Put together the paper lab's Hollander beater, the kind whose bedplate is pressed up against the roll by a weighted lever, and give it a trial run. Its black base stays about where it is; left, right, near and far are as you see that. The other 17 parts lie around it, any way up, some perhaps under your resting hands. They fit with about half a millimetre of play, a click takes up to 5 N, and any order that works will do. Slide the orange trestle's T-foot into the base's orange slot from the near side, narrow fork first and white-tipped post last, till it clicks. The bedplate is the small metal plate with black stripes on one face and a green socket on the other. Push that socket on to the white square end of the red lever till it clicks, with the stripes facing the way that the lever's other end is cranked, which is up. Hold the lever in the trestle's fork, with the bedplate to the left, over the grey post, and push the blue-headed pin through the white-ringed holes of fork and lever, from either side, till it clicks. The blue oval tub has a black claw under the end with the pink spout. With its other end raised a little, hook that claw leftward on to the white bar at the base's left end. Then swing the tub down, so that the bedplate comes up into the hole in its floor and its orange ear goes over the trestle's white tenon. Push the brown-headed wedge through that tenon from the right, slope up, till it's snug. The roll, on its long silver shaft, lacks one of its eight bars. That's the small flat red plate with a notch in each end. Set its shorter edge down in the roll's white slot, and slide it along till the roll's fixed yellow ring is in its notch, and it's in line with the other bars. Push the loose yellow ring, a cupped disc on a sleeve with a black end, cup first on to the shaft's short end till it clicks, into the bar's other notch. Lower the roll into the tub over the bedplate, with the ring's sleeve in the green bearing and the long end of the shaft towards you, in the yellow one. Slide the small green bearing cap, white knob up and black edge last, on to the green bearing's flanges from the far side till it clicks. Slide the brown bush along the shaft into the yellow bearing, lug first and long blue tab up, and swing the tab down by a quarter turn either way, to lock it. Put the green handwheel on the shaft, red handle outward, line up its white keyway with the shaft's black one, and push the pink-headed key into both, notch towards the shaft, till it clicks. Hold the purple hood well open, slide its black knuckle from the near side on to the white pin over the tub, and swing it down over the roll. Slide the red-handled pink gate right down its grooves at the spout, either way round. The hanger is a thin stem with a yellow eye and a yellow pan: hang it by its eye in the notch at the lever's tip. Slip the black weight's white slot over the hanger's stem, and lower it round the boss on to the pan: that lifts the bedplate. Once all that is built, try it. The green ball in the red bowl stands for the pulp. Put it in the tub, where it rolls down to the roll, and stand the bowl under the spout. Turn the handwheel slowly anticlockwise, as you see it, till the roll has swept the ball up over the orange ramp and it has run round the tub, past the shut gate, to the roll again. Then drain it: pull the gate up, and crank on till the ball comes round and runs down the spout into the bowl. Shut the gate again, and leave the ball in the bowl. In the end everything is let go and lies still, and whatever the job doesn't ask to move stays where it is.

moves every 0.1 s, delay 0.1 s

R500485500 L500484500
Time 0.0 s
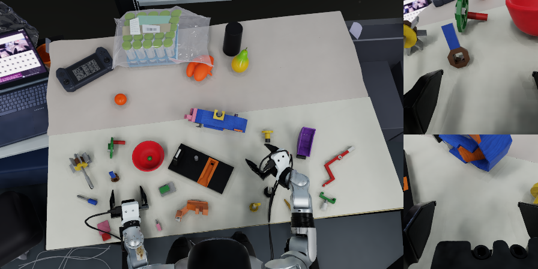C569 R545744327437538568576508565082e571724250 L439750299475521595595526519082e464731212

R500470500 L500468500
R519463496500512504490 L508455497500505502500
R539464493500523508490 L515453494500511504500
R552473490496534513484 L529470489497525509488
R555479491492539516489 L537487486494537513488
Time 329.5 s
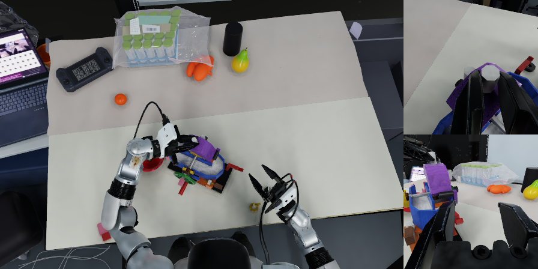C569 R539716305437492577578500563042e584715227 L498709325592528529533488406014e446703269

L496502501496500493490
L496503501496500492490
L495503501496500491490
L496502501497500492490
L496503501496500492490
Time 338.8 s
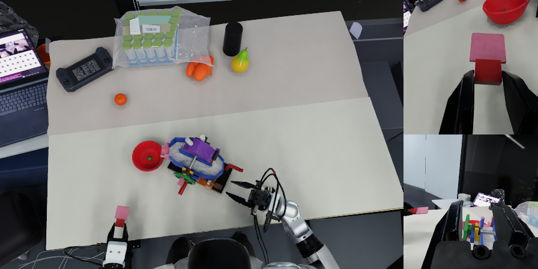C569 R518703290409471531535488593027e582718236 L445729271505527596591539484024e459703189

L543467514521537531490
L541470513522536532490
L539473512523536531490
L538476510523536530490
L536477510523536529490
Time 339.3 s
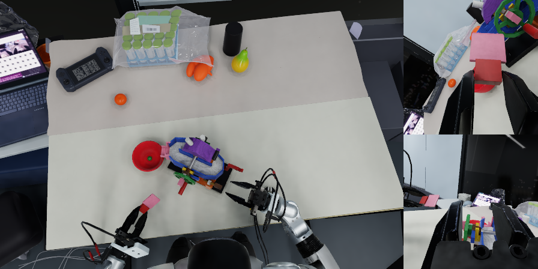C569 R518703289409472531535488593027e582718236 L464715279552509585543583465024e449709199

L533479509522535529490
L531481509521534530490
L531482510522532530490
L532482511523531530490
L540480515526528525490
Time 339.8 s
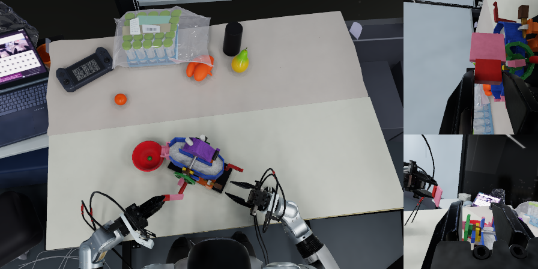C569 R518703289409472531535488593027e582718236 L480706285584520550481598492024e435709223

L548478519528527520490
L549481520518523505490
L545489519504519495490
L532497515493512490490
L523500511489508491490
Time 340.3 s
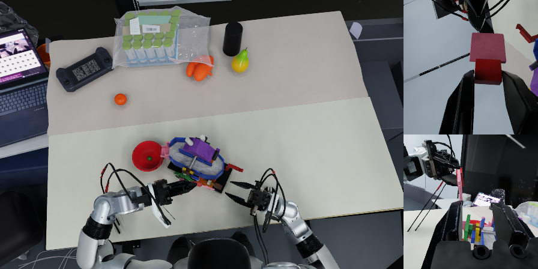C569 R518703289409472531535488593027e582718236 L500697292595519524475593527024e433705249

L510500507492503494490
L504496503497501496490
L501494502
L501492501
L501492501
